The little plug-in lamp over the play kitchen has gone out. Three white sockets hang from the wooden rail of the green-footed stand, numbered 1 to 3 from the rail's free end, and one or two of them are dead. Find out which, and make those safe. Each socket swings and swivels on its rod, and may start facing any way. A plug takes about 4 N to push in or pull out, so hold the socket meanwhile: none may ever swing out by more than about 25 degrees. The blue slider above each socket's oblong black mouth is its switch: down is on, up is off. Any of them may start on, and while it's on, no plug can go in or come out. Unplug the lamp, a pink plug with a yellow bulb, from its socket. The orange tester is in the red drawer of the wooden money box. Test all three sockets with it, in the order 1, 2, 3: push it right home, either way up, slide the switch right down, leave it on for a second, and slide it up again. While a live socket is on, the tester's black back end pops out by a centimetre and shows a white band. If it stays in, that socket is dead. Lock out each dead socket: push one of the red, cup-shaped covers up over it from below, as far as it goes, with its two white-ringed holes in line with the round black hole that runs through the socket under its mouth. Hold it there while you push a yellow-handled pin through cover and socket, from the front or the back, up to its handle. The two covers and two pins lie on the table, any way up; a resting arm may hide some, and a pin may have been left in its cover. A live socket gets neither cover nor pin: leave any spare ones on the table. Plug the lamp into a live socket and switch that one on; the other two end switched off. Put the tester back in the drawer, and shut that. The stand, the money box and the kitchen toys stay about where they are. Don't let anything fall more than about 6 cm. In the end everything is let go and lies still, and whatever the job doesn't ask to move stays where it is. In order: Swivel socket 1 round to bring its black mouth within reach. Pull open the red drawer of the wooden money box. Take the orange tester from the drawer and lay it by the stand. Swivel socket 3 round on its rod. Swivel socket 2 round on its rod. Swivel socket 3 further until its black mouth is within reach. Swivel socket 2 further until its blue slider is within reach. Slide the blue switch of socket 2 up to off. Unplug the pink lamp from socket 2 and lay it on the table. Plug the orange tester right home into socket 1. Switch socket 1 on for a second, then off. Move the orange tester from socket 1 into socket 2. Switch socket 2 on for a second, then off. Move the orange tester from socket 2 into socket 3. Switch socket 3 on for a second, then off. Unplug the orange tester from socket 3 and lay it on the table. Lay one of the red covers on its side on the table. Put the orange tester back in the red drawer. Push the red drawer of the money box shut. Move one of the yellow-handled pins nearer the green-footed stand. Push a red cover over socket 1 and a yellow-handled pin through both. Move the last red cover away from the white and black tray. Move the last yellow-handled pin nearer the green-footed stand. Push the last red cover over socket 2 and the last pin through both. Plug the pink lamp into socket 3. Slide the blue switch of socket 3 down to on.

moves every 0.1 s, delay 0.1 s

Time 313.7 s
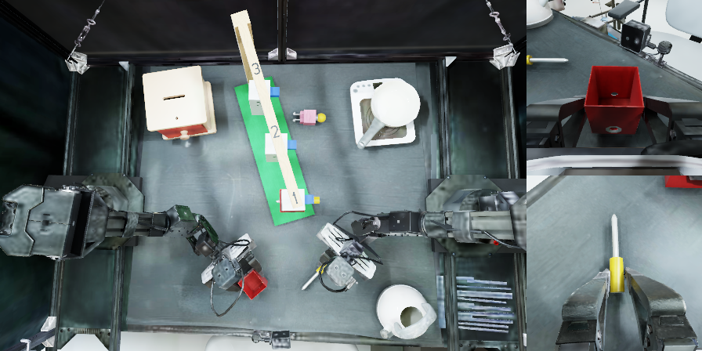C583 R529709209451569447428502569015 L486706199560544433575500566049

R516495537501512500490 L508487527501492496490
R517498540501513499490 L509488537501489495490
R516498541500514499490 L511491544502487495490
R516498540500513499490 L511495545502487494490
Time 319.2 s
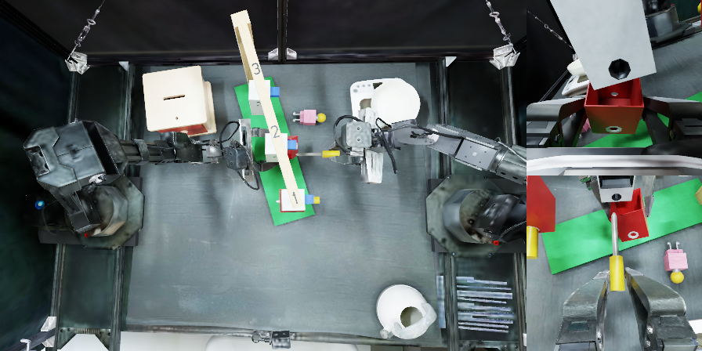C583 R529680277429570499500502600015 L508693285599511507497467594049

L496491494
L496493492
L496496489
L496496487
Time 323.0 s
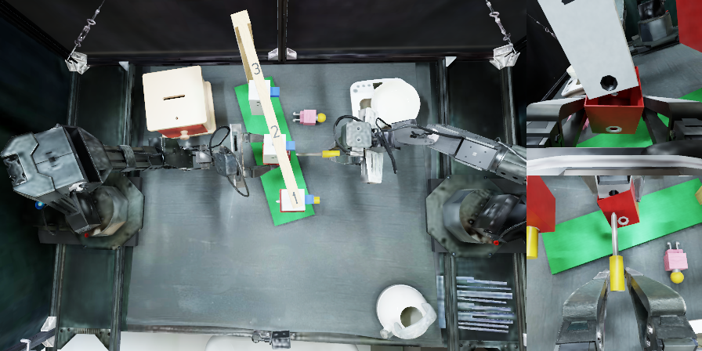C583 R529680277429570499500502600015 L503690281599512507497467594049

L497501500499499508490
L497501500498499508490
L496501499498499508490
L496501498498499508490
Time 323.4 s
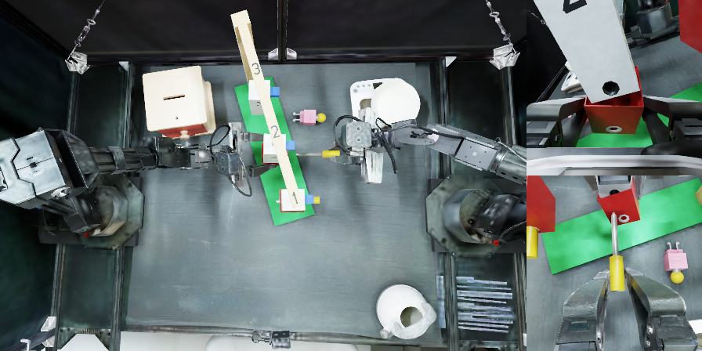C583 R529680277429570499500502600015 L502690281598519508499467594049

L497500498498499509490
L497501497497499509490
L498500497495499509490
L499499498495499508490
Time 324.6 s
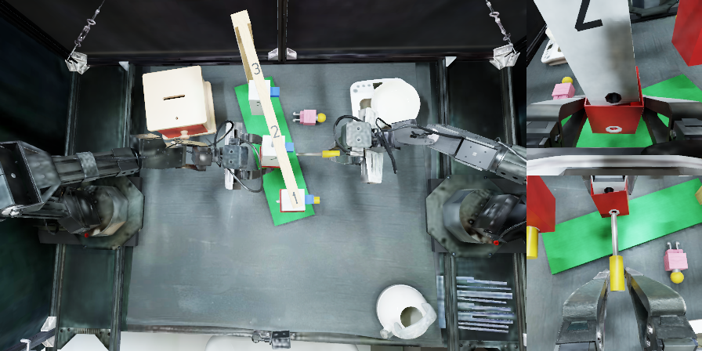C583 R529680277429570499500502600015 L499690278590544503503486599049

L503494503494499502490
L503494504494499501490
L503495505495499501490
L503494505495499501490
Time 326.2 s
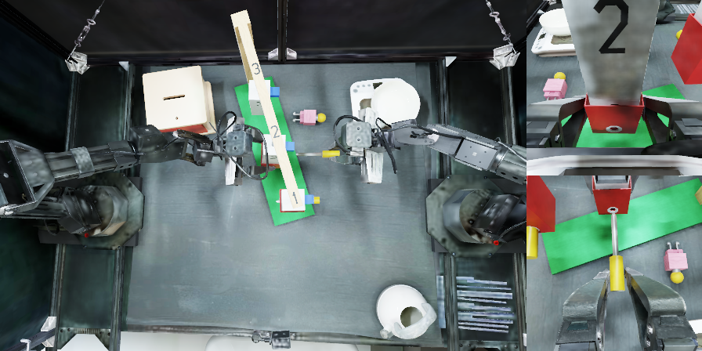C583 R529680277429570499500502600015 L500687278588548498502501600049

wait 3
L500498500499500501490
L499496499498501502490
R499500500 L503489501500501499490
R498500500500500501490 L507483504502501496490
R498500500 L509483504502501494490
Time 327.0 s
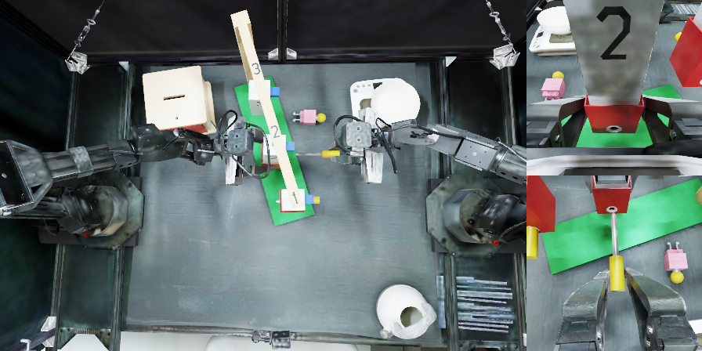C583 R529680277429570499500502600015 L500686278587548496503502600049

R498500501 L507486503502500495490
R498500500 L504487502502500497490
R498501500501500501490 L501488501
R497501500 L501487500
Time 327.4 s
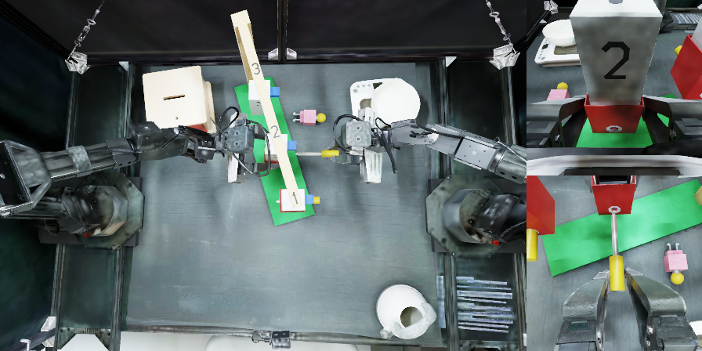C583 R528680277428569499501502600015 L502681279589545497503501600049

R497500499 L501488500
R498501499 L500489500
L500490500
L500493500
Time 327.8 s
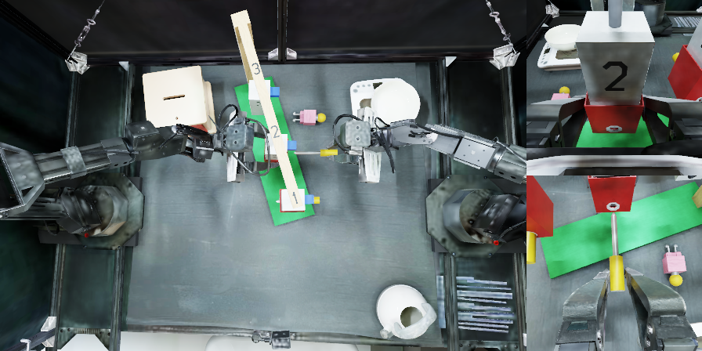C583 R528680277428569500501502600015 L502678279589545497503500600049

L501495500
L501496500
L501496500
L501496500
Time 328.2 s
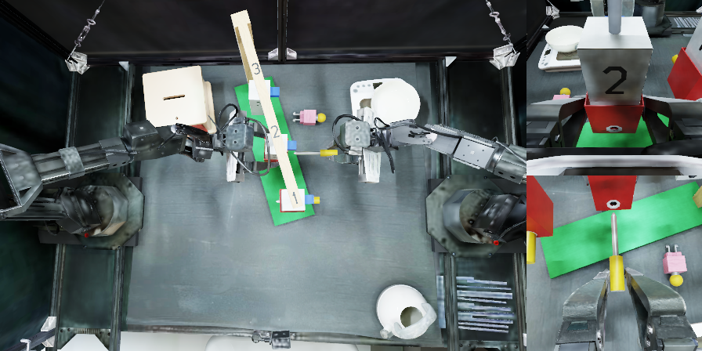C583 R528681277428569500501502600015 L502678279589545497503500600049

L501497500
L500498500
L500498499
L500498499
L500498499
L500498499
L501497499
L500498499
L500498499
hold
L500498500
hold
R497499500500501501490
R494499501
R493499501
R494500501 L501498500
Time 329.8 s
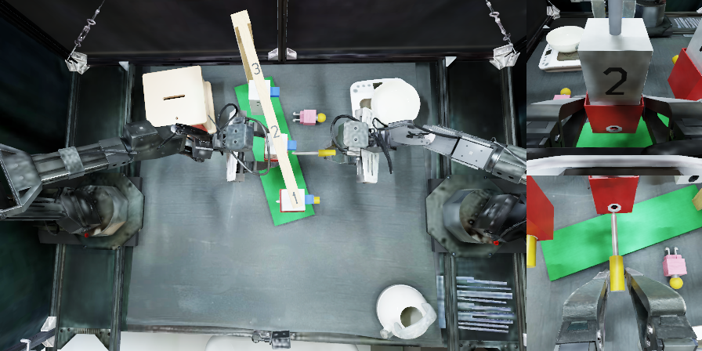C583 R526680277427568500501501600015 L502678279589545497503500600049

R495500501 L501498500
R495501500
R495501500
R496500500
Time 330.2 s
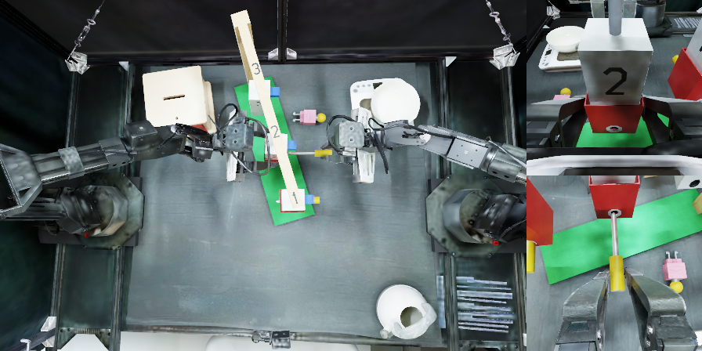C583 R524680277427568500501501600015 L502678279589545497503500600049

R497500501
hold
hold
hold
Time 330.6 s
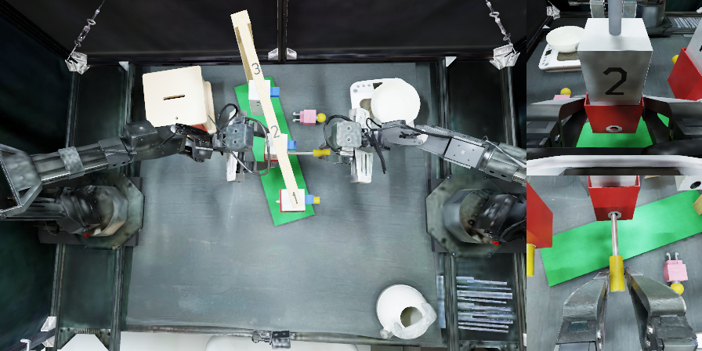C583 R524680277427569500501501600015 L502678279589545497503500600049

hold
R498499501
R495499501
R492499501
R491499501
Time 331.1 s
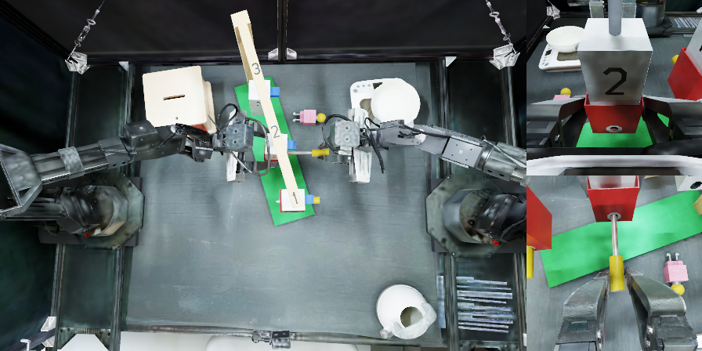C583 R522681278427569500502502600015 L502678279589545497503500600049

R493498501
R496498500
R498498501
R499498501
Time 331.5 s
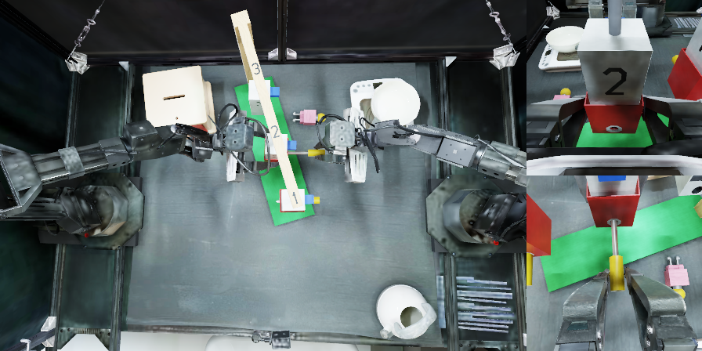C583 R521681278427569500501502600015 L502678279589545497503500600049

R499498500
R499498500
R499498500
R499498500
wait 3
R495499501500500501508
R490499500
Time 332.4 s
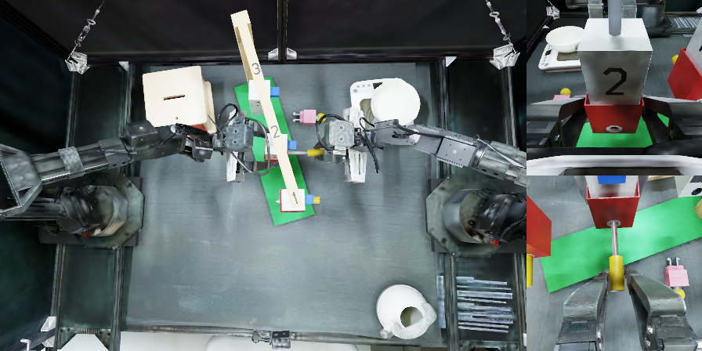C583 R520680278427568500502502600015 L502678279589545497503500600049

R486500500
R484502500
R482501499
R483500499
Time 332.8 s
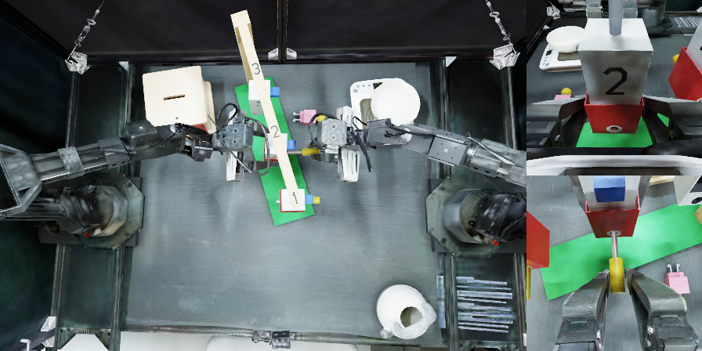C583 R516680278427568500502502600015 L502678279589545497503499600049

R488500499
R490500500
R491500500
R491500500
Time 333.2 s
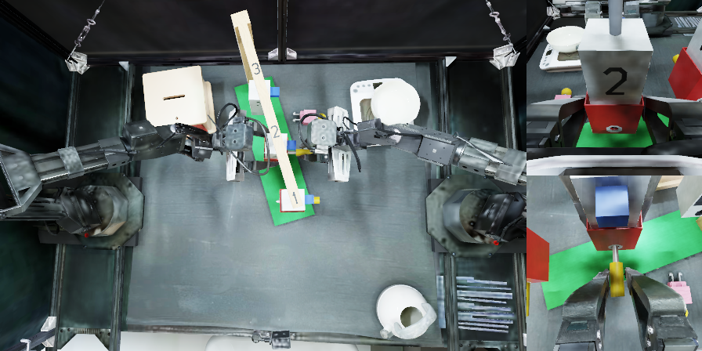C583 R512680278427568500502502600015 L502678279589545497503499600049

R491500499
R490499500
R492500500
R495499500
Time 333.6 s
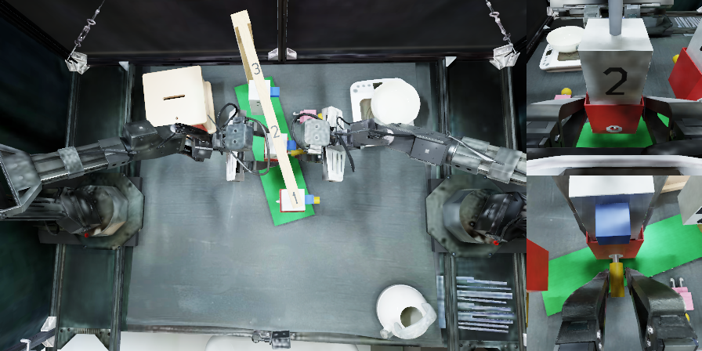C583 R509680278427568500502502600015 L502678279589545498503500600049

R498500499
hold
hold
R499499500501500500504
hold
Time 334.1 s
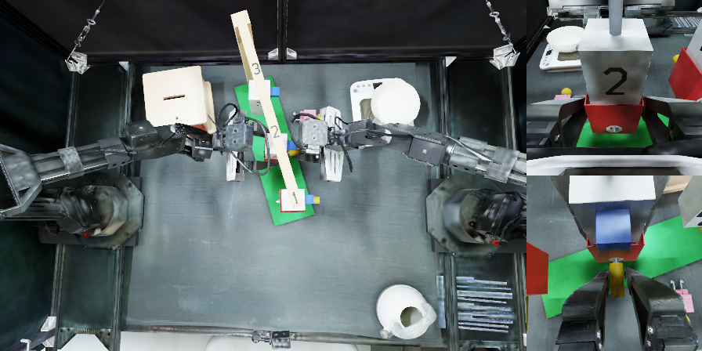C583 R509680278427568500502502600015 L502678279589545498503500600049

hold
hold
hold
R498499500
R496499500
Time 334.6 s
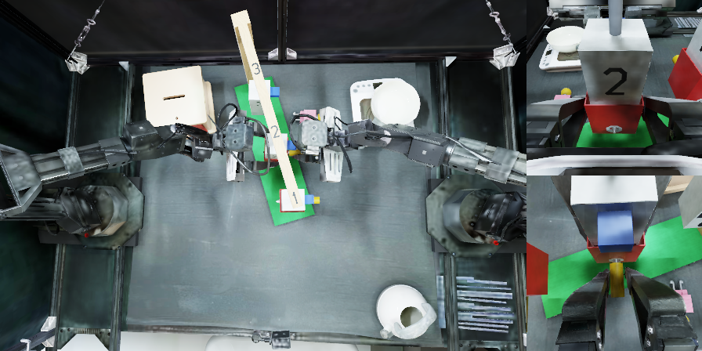C583 R509680278427568501502501600015 L502678279589545498503500600049

R494500500
R493499500
R496500500
R497499500
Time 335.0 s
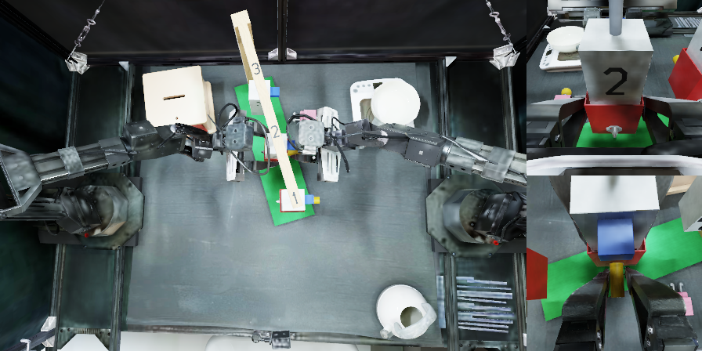C583 R507681278427569501502501600015 L502678279589545498503500600049

R497499499
R497499499
R497499499
R497499499
R497498499
R497499499
R497498499
R497499499
R497499499
R497499499
R497499499
R499500499499500501490
R500501499
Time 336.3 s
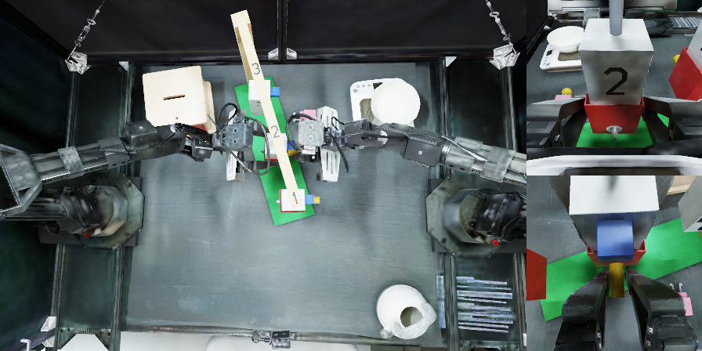C583 R507681278427569501502501600015 L502678279589545498503499600049

R499500500499500500520 L500501499
R499500499499501500520 L500501498
R500501500499501500515 L500502499
R503505500 L499503499
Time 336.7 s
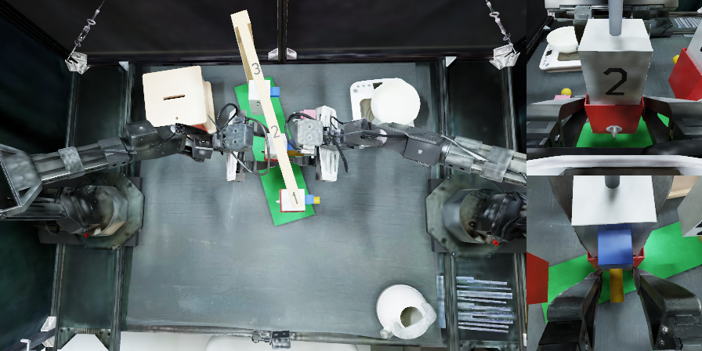C583 R506679278426568501502501600033 L502678279590544498503500600049

R518502499 L499503499500500500516
R532499499 L500503499500500500516
R529498500 L497508500501500502511
R530506512500501498521 L494519500501501506500
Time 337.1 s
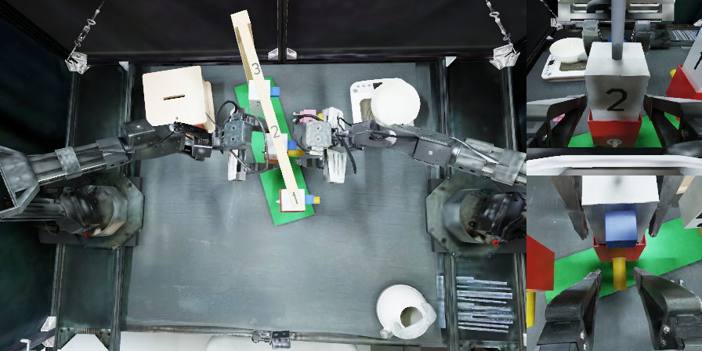C583 R511678277426567500501502600033 L504673279592539498502501600063

R532513519500500497521 L493520499501501506500
R531514521499501497512 L494519500501500506500
R524517526499502497500 L488517500500500505500
R518523529499501496500 L481513500499500503500
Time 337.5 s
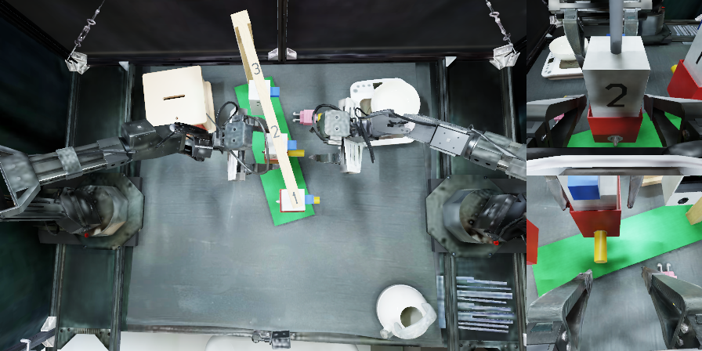C583 R519680283427568500501500600053 L503675279591542498503499600064

R516527532498501495500 L479507501
R513525535498501496500 L478500504
R511524536499501497500 L477499504
R510524535499501497500 L477500503
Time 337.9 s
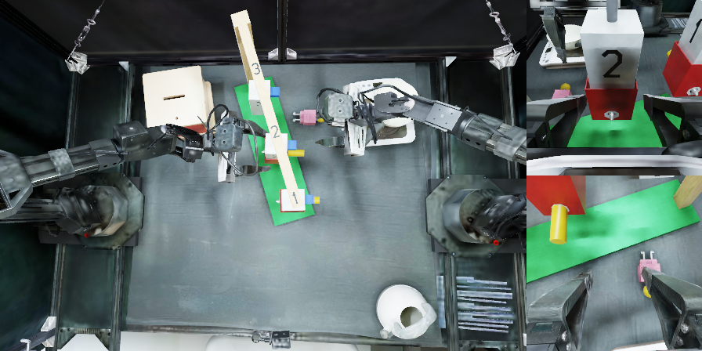C583 R523689296430571500501501600053 L496677279590543497503501600064

R508527533499501497500 L473499511501499499500
R505531530499501497500 L469498518500499497500
R503530524 L470497521500499496500
R503519515 L475501527500500495500
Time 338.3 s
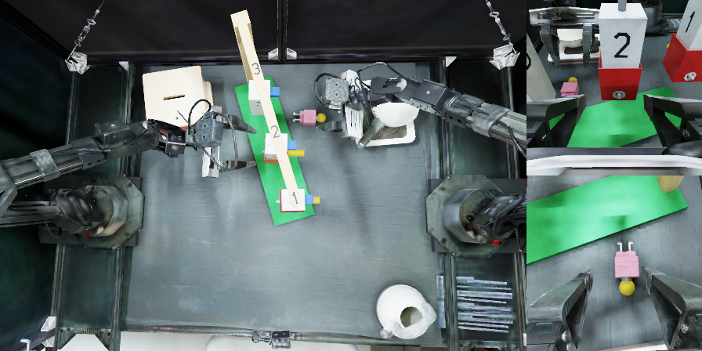C583 R524698306432573500501501600053 L487676283591540498503500600064

R504508507 L478506531500500494500
R503503503 L481509533499499494500
R504503501 L483510535499499494500
R504502501 L487510537499499494500
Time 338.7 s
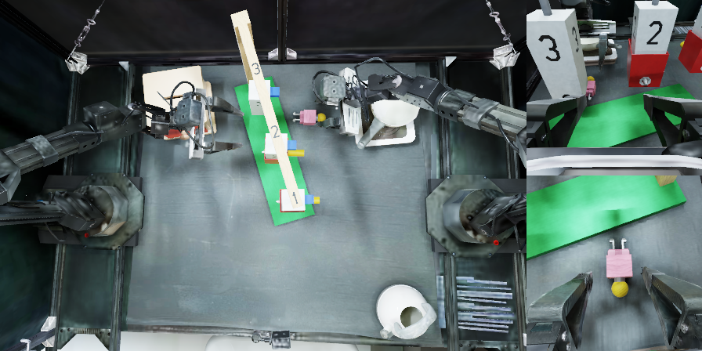C583 R524700307432573500502501600053 L480678294594533497503499600064

R505502502 L490507537499499494500
R504502501 L502504532499499494500
R503502500 L513503525500500494500
R502502499 L516502518500500495500
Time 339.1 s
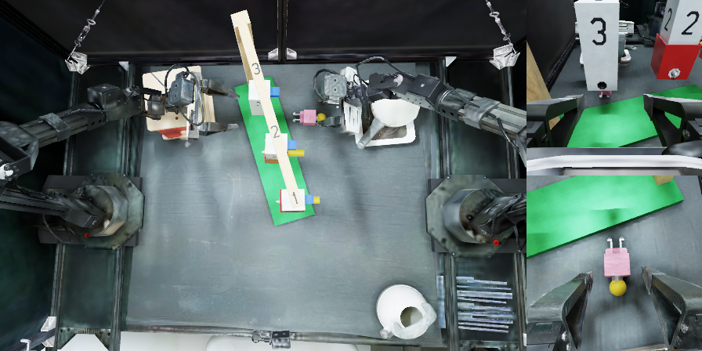C583 R524700308432573501503501600053 L479679304596527498502500600064

R501502499 L516501510
L516500503
L515500499
L513500500
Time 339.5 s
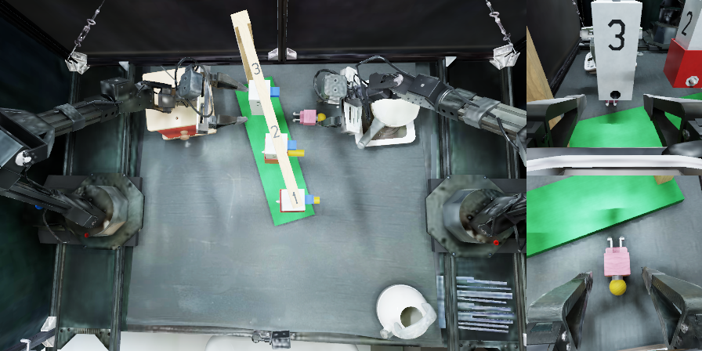C583 R525700308432573501502501600053 L485680308597524498502500600064

L511500501
L509501502
L509500501
L509500501
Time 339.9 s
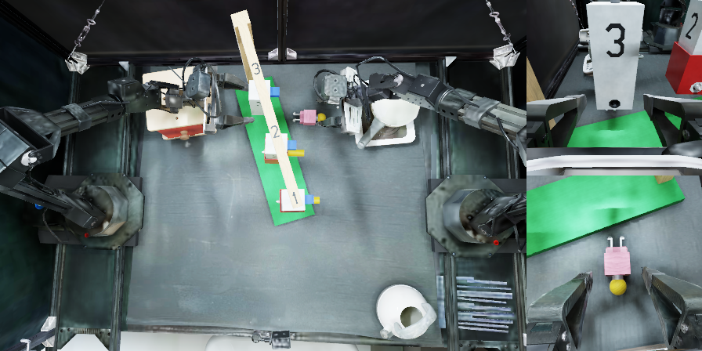C583 R525700307432573500502502600053 L489680308597524498502500600064

L506500500
L503500500
L501500501500500500468
L501500502500500500468
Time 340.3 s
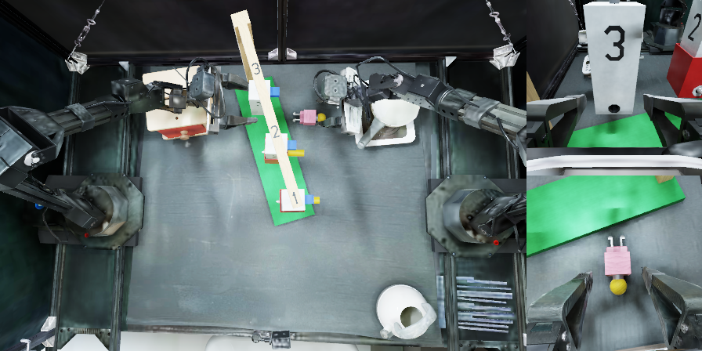C583 R525700307432573500502502600053 L490680307597524498502500600058

L501500502500500500481
L500500501500500500491
L500500501500500500491
L500500500500500500491
L500501500
L500502500
L500502500
hold
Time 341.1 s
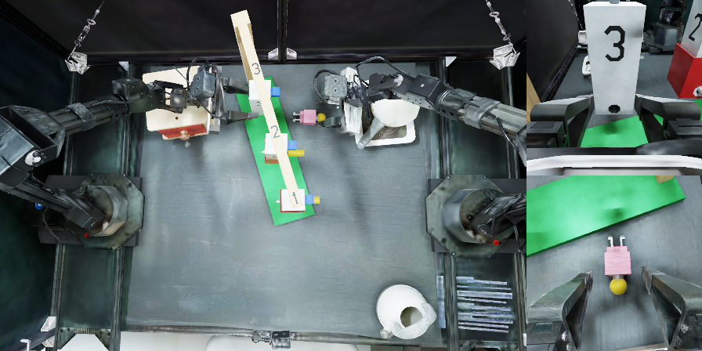C583 R525700307432573500502502600053 L490680307597524498502500600042

L499502500
L499502500
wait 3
R493512501
R486526501 L499502500
R487523501
R486519501
